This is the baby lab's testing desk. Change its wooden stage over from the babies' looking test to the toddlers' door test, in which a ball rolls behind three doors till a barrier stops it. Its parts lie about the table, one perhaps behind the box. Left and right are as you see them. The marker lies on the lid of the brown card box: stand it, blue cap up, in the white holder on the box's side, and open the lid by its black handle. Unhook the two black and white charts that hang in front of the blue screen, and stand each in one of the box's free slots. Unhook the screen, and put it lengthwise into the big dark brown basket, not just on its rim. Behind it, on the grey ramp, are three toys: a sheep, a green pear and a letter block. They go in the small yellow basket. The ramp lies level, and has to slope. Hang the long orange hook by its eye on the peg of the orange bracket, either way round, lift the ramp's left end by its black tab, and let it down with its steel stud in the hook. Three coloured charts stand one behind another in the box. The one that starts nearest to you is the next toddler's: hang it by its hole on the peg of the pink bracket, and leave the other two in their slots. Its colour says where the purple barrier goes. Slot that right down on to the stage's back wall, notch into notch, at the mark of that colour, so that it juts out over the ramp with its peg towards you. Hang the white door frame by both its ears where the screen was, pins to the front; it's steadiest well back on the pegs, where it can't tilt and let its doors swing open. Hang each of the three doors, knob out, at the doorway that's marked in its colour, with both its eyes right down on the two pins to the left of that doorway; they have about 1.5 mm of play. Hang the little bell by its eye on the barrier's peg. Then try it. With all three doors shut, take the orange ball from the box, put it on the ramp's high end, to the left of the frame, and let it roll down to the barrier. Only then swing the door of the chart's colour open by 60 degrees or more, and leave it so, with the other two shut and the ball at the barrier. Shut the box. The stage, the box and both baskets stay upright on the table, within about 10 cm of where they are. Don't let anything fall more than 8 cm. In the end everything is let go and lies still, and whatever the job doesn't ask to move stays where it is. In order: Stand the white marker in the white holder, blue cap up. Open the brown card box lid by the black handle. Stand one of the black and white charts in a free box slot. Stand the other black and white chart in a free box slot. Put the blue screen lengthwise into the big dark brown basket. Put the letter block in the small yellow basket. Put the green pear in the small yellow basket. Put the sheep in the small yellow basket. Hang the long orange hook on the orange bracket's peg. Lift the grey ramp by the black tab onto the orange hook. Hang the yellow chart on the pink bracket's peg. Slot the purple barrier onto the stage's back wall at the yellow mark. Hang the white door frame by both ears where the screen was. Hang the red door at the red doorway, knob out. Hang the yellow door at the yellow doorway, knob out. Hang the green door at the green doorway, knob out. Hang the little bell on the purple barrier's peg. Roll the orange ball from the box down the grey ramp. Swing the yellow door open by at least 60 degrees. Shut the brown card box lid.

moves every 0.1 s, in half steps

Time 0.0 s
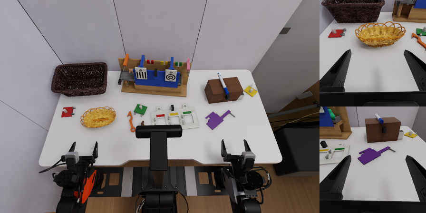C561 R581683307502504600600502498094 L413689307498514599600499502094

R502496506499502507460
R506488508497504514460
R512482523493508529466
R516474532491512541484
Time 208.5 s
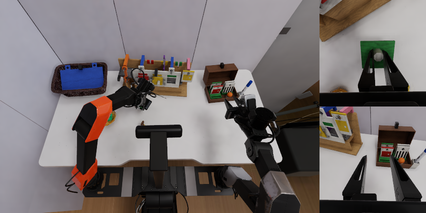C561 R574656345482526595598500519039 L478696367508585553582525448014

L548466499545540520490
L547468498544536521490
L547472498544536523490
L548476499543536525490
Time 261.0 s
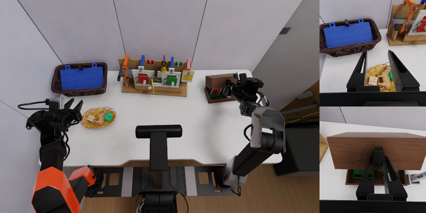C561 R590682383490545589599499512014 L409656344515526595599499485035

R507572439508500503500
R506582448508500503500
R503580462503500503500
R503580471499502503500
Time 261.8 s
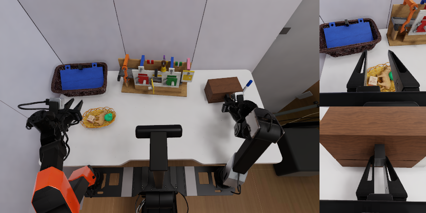C561 R591699373490537592599499511014 L409656344515526595599499485035

R499510498496500502516
R499506498498500501516
R502504499500500500510
hold
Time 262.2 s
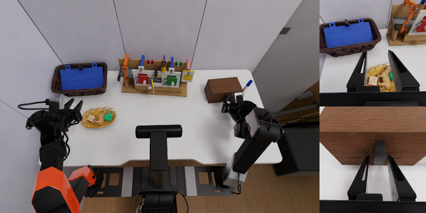C561 R591701373489538592599500511030 L409656344515526595599499485035

hold
hold
hold
R501490491
R501484482
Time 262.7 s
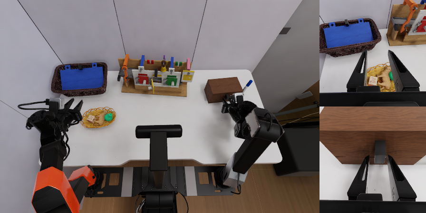C561 R591701372489538592599500512030 L409656344515526595599499485035

R504468464
R506458448
R508438438
R509424435
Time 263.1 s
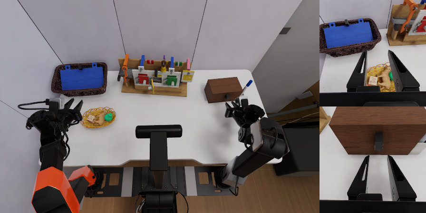C561 R592695361488541591599502512030 L409656344515526595599499485035

R508420442507500497500
R508420451509500496500
R505442465507502497500
R504458479507502497500
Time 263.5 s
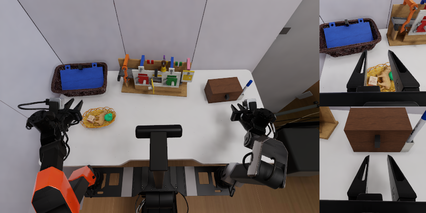C561 R593684353489538592599501512030 L409656344515526595599499485035

R502478490
R501490497
R500496500
hold
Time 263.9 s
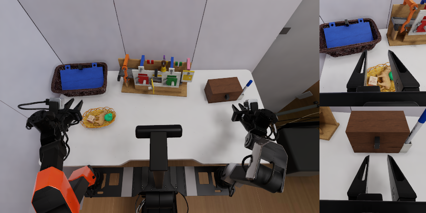C561 R593683352489537592599501512030 L409656344515526595599499485035

hold
hold
hold
hold
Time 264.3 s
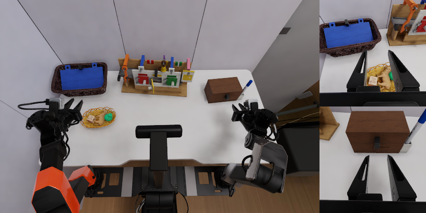C561 R593682352489537592599500512030 L409656344515526595599499485035

hold
hold
hold
hold
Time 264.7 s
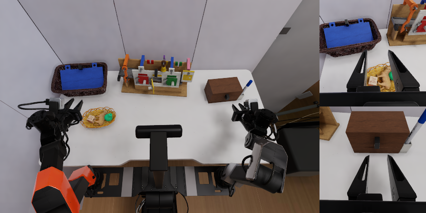C561 R593682352489537592599500512030 L409656344515526595599499485035

hold
hold
hold
hold
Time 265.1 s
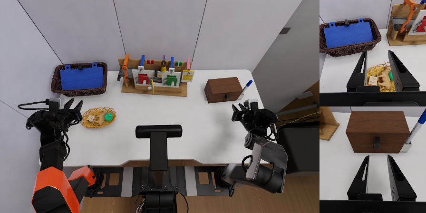C561 R593682352489537592599500512030 L409656344515526595599499485035

done
